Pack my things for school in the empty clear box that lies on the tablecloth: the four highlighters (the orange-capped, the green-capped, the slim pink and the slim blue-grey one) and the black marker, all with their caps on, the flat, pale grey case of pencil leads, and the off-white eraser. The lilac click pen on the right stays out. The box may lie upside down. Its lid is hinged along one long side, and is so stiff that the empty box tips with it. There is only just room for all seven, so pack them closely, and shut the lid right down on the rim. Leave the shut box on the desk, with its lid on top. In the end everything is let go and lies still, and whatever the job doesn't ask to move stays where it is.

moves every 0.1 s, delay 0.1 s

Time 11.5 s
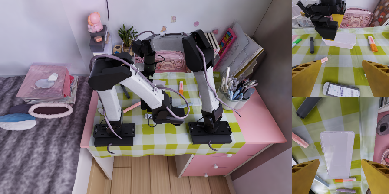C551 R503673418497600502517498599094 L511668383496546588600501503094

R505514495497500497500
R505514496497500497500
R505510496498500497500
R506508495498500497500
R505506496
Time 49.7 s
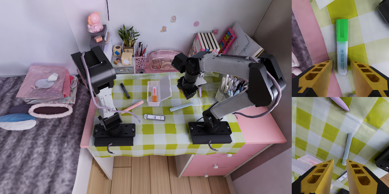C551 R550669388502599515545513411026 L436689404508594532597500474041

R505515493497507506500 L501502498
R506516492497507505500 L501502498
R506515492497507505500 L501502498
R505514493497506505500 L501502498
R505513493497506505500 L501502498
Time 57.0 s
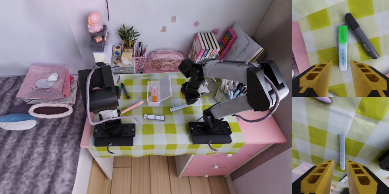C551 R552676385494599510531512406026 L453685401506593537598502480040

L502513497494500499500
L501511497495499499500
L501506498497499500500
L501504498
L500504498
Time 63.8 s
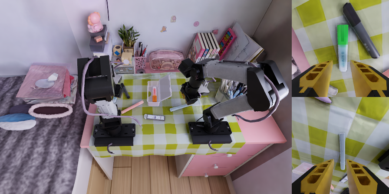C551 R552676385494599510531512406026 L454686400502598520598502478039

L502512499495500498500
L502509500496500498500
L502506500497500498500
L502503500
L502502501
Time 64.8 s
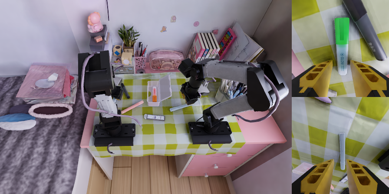C551 R552676385494599510531512406026 L454689400503599516598501478039

L501500502500500499461
L501500502500500499461
L502501501500500499481
L501500501500500499481
L501500501500500500481
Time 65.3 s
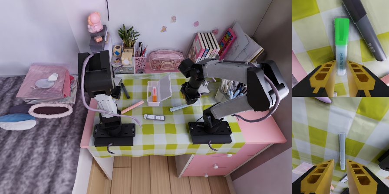C551 R552676385494599510531512406026 L454689400503599517598500478020

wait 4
L497488500498499500490
L494475500
L512463503495497500490
L532456508495496500490
L541460511497494501490
L540468510497491502490
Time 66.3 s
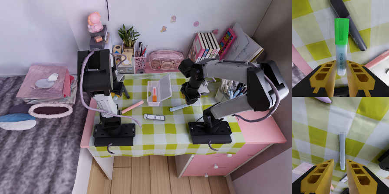C551 R552676385494599510531512406026 L462678398506600503597495477020

L537475506496489502490
L524484504497490502490
L525485504496490502490
L531484502494491502490
L539482503494492502490
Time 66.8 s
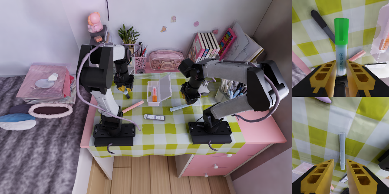C551 R552676385494599510531512406026 L476672399504600494598495483020

L528486503497492501490
L530487502496491500490
L534486500494492500490
L541486500494493500490
L532488500496493500490
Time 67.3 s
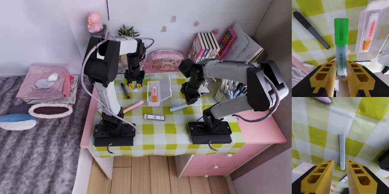C551 R552676385494599510531512406026 L489667400503599485599495488020

L527491499496493500490
L523492499496493500490
L523493499496494500490
L521493499497495500490
L518494498498496500490
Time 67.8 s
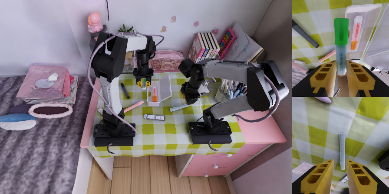C551 R552676385494599510531512406026 L498666400505598480600494494020

L515494498498497500490
L512494498498497500490
L512495498
L512495498499498501490
L512494497498498501490
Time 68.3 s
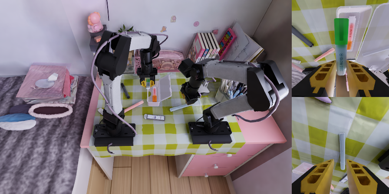C551 R552676385494599510531512406026 L503666400505597477600494496020

L509495498
L506495498
L504495498
L503495498
L503496498
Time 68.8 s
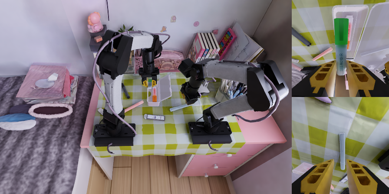C551 R552676385494599510531512406026 L504665400506597476600494497020

L503496498
L503496499
L501498500
L500499500
hold
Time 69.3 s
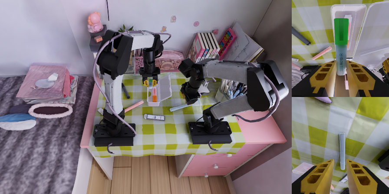C551 R552676385494599510531512406026 L505664400505597476600494498020

hold
L501508499500501501490
L502517499499502501490
L501524499497502503490
L497527497494501504490
L495525494493501505490
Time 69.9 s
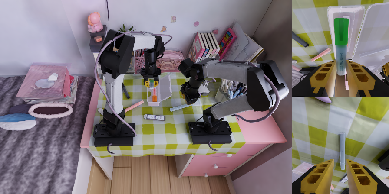C551 R552676385494599510531512406026 L506668400504596474600495497020

L495518495496501503490
L496516496497501503490
L496515496497501503490
L496517496496501503490
L496517496496501503490
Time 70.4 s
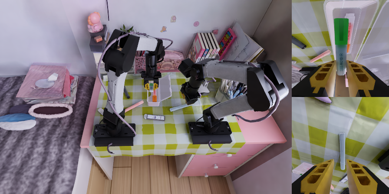C551 R552676385494599510531512406026 L506673400501595469600498497020

L496516496496501503490
L496515497497501503490
L496512498
L497509498
L497507498
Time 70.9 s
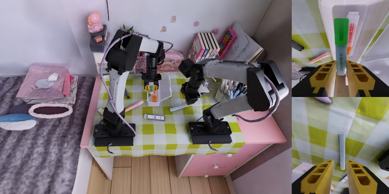C551 R552676385494599510531512406026 L506676400499594467600500497020

L497507498
L496507498
L496507498
L496506497
L496504497
L498503498
L499501499
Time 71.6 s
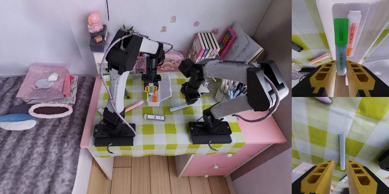C551 R552676385494599510531512406026 L506677399499594466600501497020

hold
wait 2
L500500500500500499514
L500500500500500499506
hold
hold
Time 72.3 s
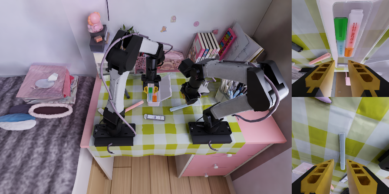C551 R552676385494599510531512406026 L505677399498594466600501497026

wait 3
L499487501503500498500
L500475501506500496500
L489470494507503496500
L477467487508507496500
L471477483509514497500
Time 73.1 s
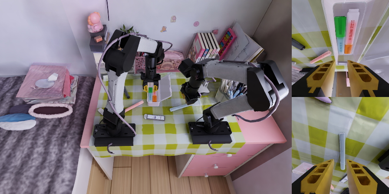C551 R552676385494599510531512406026 L504672396501596471600497493026

L470487484510519497500
L470495486511522498500
L471497489512523497500
L471498489512524497500
L471498489512524497500
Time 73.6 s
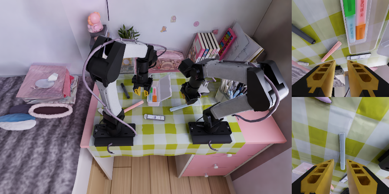C551 R552676385494599510531512406026 L492671388498598481594496467026

L471500489512525498500
L472501489512525498500
L472502489512525498500
L473503490512525498500
L482501495508518499500
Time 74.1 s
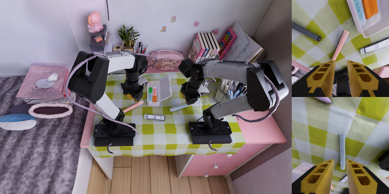C551 R552676385494599510531512406026 L481673382499600496580499440026

L484501495507517499500
L485503495507516499500
L484503494508516498500
L490500498506512499500
L492501499505510499500
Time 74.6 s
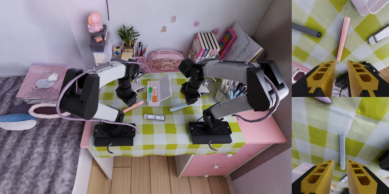C551 R552676385494599510531512406026 L475675379500600504567503426026

L493502499505509499500
L493503498505508499500
L494503499505508499500
L494503499505508499500
L494503499505507499500
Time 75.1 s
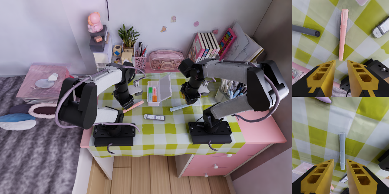C551 R552676385494599510531512406026 L472677377501600508559505420026

L495501500504506498500
L498499501503504498500
L500498501502503498500
L502498501
L502498501
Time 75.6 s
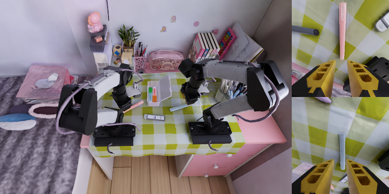C551 R552676385494599510531512406026 L470678377502600510554507416026

L502498501
L502498501
L502498501
L502499501
hold
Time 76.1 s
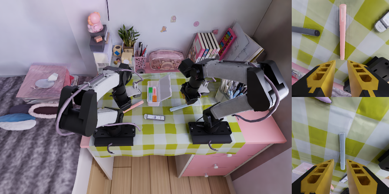C551 R552676385494599510531512406026 L471678377503599511555507416026

hold
hold
hold
L502509502500500501508
L503516503499500501508
L502521499496500501500
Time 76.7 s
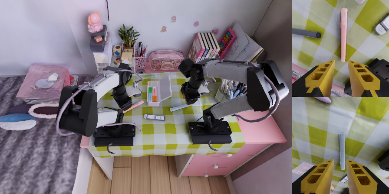C551 R552676385494599510531512406026 L472679379504599513555509417033

L501517496496500502500
L501514496495500502500
L501512497494499502500
L500512496493499503500
L500512496493499503500
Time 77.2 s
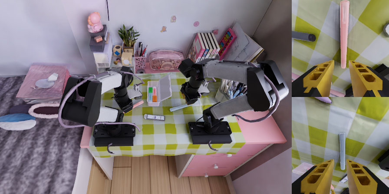C551 R552676385494599510531512406026 L472685379503600508554505416033

L500511496494499503500
L500511496494499503500
L500510496494500503500
L500508496495500502500
L500504496497500502500
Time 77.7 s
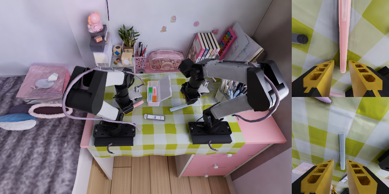C551 R552676385494599510531512406026 L472689379501600501554500416033

L501502497
L501502498
L500502498
L500502498
L500501498
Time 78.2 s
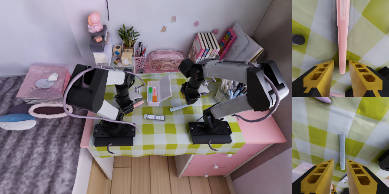C551 R552676385494599510531512406026 L472689378500600500554500416033

hold
hold
hold
hold
L499500500500500500467
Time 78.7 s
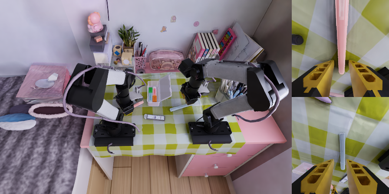C551 R552676385494599510531512406026 L472689378500600500555500416033

L499500500500500500467
L499500500500500500489
L499500500500500500489
L499500500500500500489
L502487501499498500490
L505474502499495500490
L512465509499488499490
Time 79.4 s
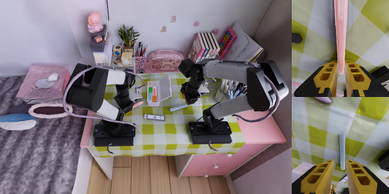C551 R552676385494599510531512406026 L471687375498600494556496417012

L520462520503482498490
L525465522502477498490
L526470518499474499490
L529474517498472499490
L532476517498471498490
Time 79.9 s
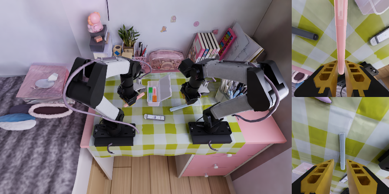C551 R552676385494599510531512406026 L478675381497600493573497432012

L534478517498471497490
L535480517497471497490
L536482517497471497490
L536484517496471498490
L526487511497478498490
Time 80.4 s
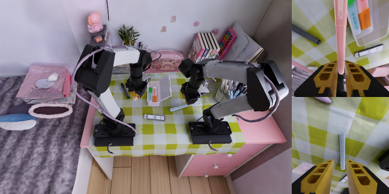C551 R552676385494599510531512406026 L490670388499599488591496459012

L525489510498480498490
L524490509498482498490
L526490511498483498490
L519492508498487498490
L517493507499489498490
